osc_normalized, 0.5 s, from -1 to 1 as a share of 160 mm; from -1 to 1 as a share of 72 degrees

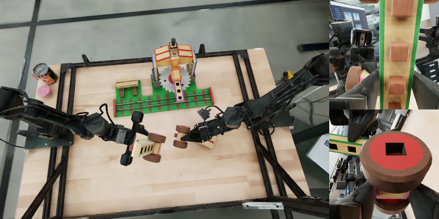R -111 -89 199, -18 95 -25, 37 -17 -91, 31. L -130 24 240, -35 -93 9, -91 32 -26, 31. Camera -261 -15 890, 36 -2 -93, -9 -100 -2

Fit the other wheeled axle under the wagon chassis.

[-0.155, 0.274, 0.065, -0.003, 0.087, -0.051, 1.00, 0.000, 0.000, 0.000, 0.000, 0.000, 0.000, 0.99]
